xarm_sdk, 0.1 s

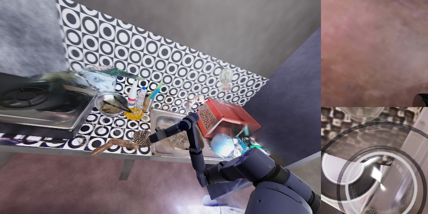R 493 -435 114, 41 -2 -91, -5 -100 0, 57. L 390 425 -243, 42 0 -91, 1 -100 0, 82. Base. Head -41 44. Camera 243 -38 686, 51 -64 -58, -58 -75 32
right.set_servo_cartesian([492.6, -434.5, 113.9, -179.7, -24.0, -3.1])
right.set_gripper_position(586)
left.set_servo_cartesian([390.0, 425.3, -243.4, -179.8, -24.8, 0.3])
left.set_gripper_position(850)
base.move(0.0, 0.0, 0.0)
head.move(-41.2, 43.5)

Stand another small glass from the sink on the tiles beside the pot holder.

right.set_servo_cartesian([484.9, -402.1, 91.1, -179.9, -24.4, -0.4])
right.set_gripper_position(456)
left.set_servo_cartesian([389.9, 425.4, -243.4, -179.8, -24.7, 0.3])
base.move(0.0, 0.0, 0.1)
head.move(-41.1, 43.5)
